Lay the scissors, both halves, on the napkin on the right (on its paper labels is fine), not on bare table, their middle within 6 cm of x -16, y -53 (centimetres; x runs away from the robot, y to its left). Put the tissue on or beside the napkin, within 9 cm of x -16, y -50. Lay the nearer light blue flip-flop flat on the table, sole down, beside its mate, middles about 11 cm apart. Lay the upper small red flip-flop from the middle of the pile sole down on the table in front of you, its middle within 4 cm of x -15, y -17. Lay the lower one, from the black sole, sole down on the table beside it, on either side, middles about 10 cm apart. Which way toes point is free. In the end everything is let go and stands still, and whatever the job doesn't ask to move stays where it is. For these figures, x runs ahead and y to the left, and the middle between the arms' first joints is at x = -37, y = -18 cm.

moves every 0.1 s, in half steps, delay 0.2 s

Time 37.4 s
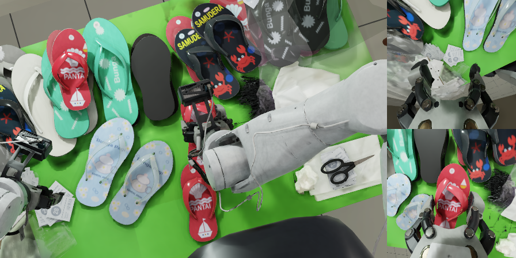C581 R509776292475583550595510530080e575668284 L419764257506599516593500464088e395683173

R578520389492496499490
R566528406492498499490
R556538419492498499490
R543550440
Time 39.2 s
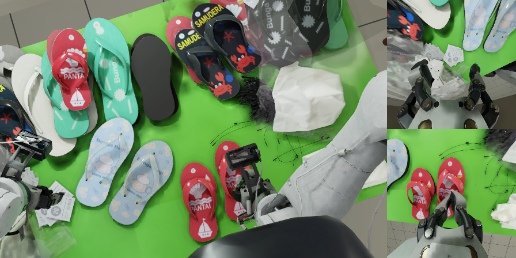C581 R530783263476588542595511530000e584677283 L419764257506599516593500464088e395683173

R493476462466514487538
R493488451461516485531
R493500451463518484540
R491506455465516484530e468484502
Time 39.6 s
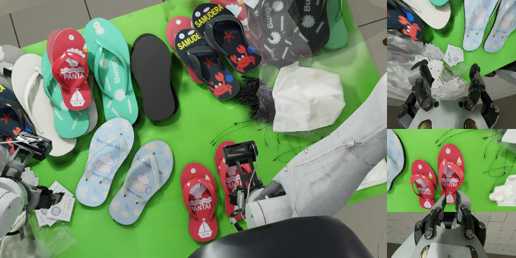C581 R530779254490598520598506518037e584671284 L419764257506599516593500464088e395683173

R493518462474510489528e462492500
R495528482487506494515
R499538489493504496507
R501542492
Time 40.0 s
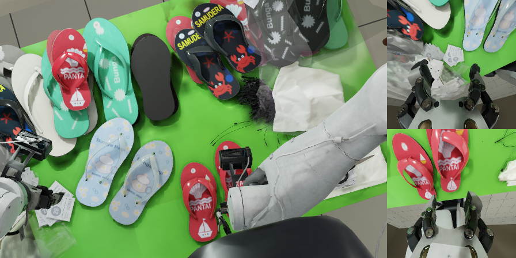C581 R529782247499600502600501509075e580670284 L419764257506599516593500464088e395683173

R501526498e482508498
R501510496e485496499
hold
hold
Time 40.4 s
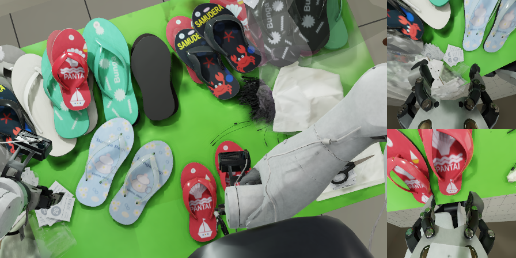C581 R529787245500600500600500508076e577673284 L419764257506599516593500464088e395683173

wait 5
R500520500
R501540498
R502544492
R502538492
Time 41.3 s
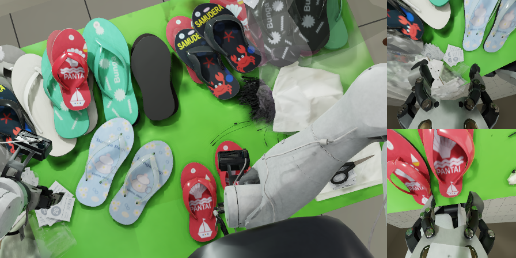C581 R529791247500600501600500508076e576675284 L419764257506599516593500464088e395683173

R502522494500500500460
R502508494500500500460
R501502496500500500460
R502502494498500499460
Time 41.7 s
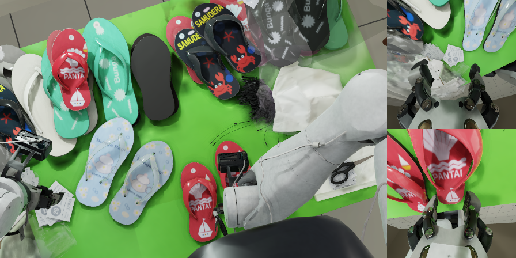C581 R529795246500600501600500508059e574678283 L419764257506599516593500464088e395683173

R502502494498500499460
R502502494498500499460
R501500496
R501500496
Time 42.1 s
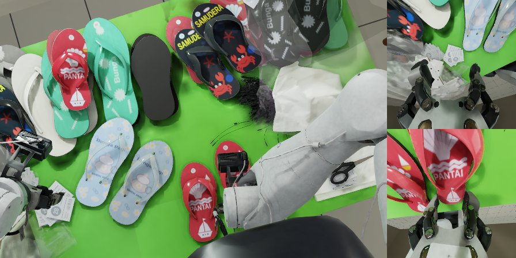C581 R529796246500600501600500508059e575678283 L419764257506599516593500464088e395683173

R501500496
R501500496
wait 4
R501486496
R501472496
R506470489502502501490
R507474483505506504490
R511494472501506503490
R512514476
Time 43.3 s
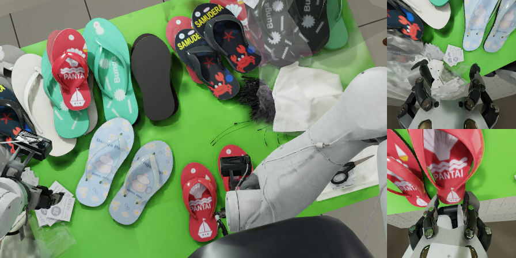C581 R531791242500600500600500506059e576678283 L419764257506599516593500464088e395683173

R508524488
R500526500
R495516509504502501519
R497506510504502501519
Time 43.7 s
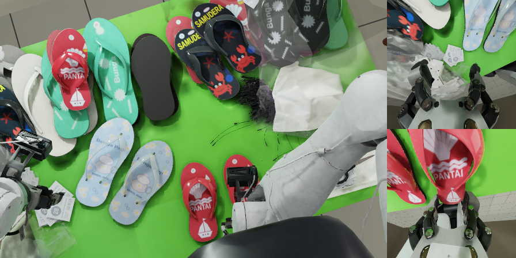C581 R533795237500600499600500505059e576681283 L419764257506599516593500464088e395683173

R498500508504500501516
R497500510
R498500508
R498498508
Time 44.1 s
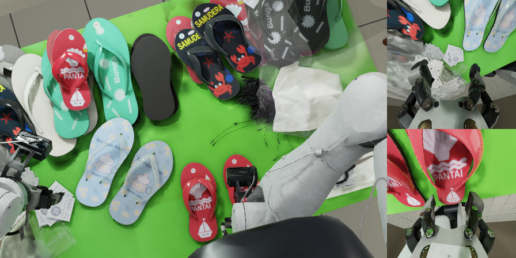C581 R533796238500600500600500504077e575682283 L419764257506599516593500464088e395683173

R498498508
R496498505
R497500503
hold
hold
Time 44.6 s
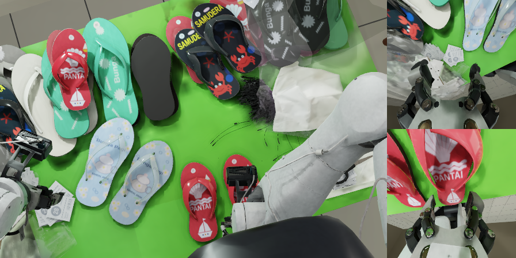C581 R533796238499600501600500504077e576680283 L419764257506599516593500464088e395683173

hold
R499478502
R499456502
R505422512
R510398522
R519402552
R528416574
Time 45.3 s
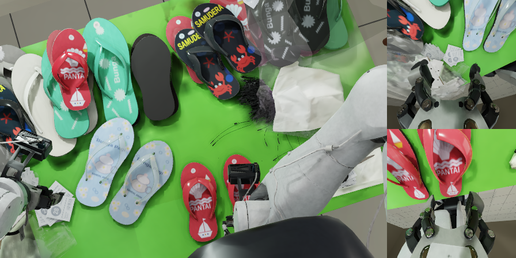C581 R534782240500600501600500504077e581671283 L419764257506599516593500464088e395683173

R526440569
R520460549e532434485
R513482519e505458491
R505494510
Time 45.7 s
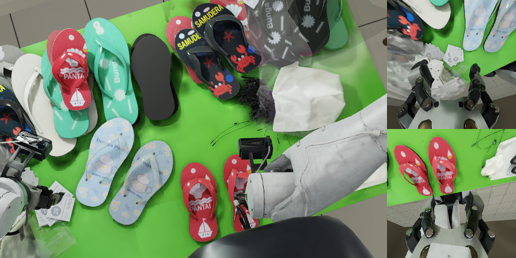C581 R538769252499600500600501504077e592657282 L419764257506599516593500464088e395683173

hold
R503500497
R503500497
hold
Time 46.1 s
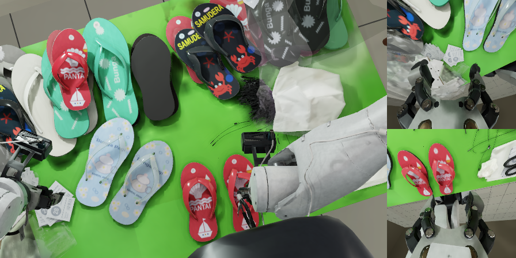C581 R539768254499600501600501504077e592653282 L419764257506599516593500464088e395683173

hold
hold
hold
hold
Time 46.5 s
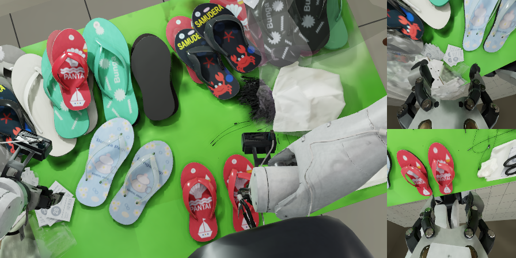C581 R539768253499600501600501504077e592653282 L419764257506599516593500464088e395683173

hold
hold
hold
hold
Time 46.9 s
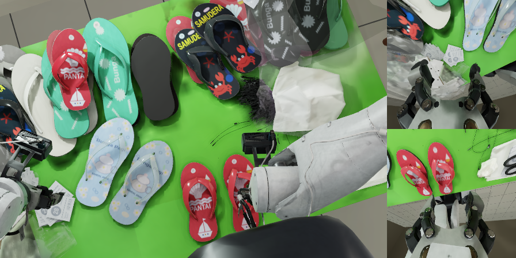C581 R539768253499600501600501504077e592653282 L419764257506599516593500464088e395683173

hold
hold
hold
hold
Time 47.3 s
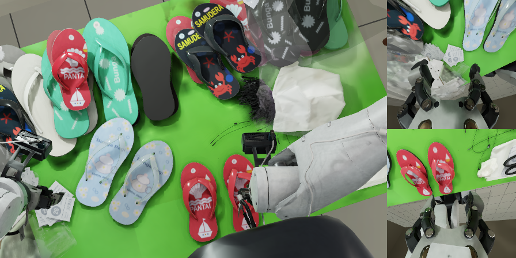C581 R539768253499600501600501504077e592653282 L419764257506599516593500464088e395683173

done
